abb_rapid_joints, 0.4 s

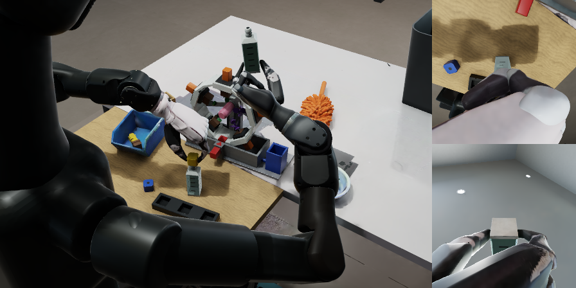R joints -51 -33 24 6 -138 16 -55, 490 -86 359, 75 53 39, -52 84 -14, 32, tips -14 87 168, -12 133 175, -20 99 121, -39 101 117, -57 106 111. L joints -67 38 -63 -16 14 13 -39, 379 6 119, -19 -12 -97, 43 -90 3, 24, tips 8 101 163, 7 147 175, 24 114 117, 31 107 108, 55 106 110. Camera -214 -485 834, 62 44 -65, 57 -82 -2
T_ROB_R: MoveAbsJ [-51.0,-32.5,23.5,5.6,-138.1,15.7,-54.9], vmax, fine, tool0;
T_ROB_R: g_MoveTo 31.6;
T_ROB_R: Set_thumb [-13.8,87.2,167.6];
T_ROB_R: Set_index [-12.2,133.3,174.6];
T_ROB_R: Set_middle [-20.1,98.5,121.2];
T_ROB_R: Set_ring [-39.3,100.6,116.9];
T_ROB_R: Set_little [-57.2,106.4,111.3];
T_ROB_L: MoveAbsJ [-67.1,37.6,-63.3,-15.6,14.1,13.2,-39.4], vmax, fine, tool0;
T_ROB_L: g_MoveTo 24.3;
T_ROB_L: Set_thumb [8.0,100.6,163.3];
T_ROB_L: Set_index [6.9,147.2,175.4];
T_ROB_L: Set_middle [24.0,113.7,116.9];
T_ROB_L: Set_ring [30.9,106.5,108.3];
T_ROB_L: Set_little [54.8,106.0,110.2];

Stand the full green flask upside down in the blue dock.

T_ROB_R: g_MoveTo 0.0;
T_ROB_R: Set_thumb [-13.8,86.9,167.7];
T_ROB_R: Set_index [-12.2,133.4,174.7];
T_ROB_R: Set_little [-57.1,106.4,111.2];
T_ROB_L: MoveAbsJ [-65.8,37.4,-63.4,-14.6,14.9,11.9,-39.2], vmax, fine, tool0;
T_ROB_L: g_MoveTo 0.0;
T_ROB_L: Set_thumb [8.0,100.4,163.4];
T_ROB_L: Set_little [54.8,106.1,110.0];
